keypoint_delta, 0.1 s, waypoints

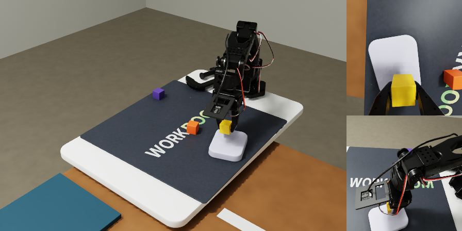R 130 551 817, -7 98 -19, -88 3 47, 24. Camera 606, 0 54 84, 100 0 0

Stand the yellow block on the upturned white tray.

R519508497482502513523501490
